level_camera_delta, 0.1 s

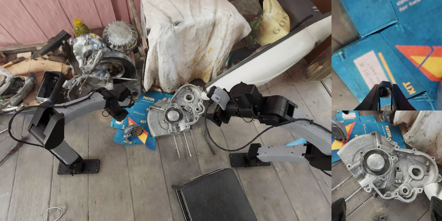R 184 634 329, -59 69 42, 46 -14 88, 85. L -235 885 393, 2 100 8, 79 3 -62, 15. Camera 936, 1 90 44, 100 -1 0

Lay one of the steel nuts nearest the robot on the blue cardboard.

R500500500500500500499 L493513497499499507485
